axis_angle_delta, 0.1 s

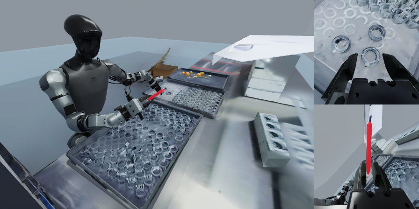R 335 60 235, 35 90 27, 66 -3 -75, 11. L 94 516 15, 55 35 -76, 55 -84 1, 59. Camera 641 -338 509, -48 71 -52, 82 57 0

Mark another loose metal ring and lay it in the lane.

right position: 0.0 0.0 0.0; gripper: 0.0
left position: 0.0 0.0 0.0; gripper: 5.6
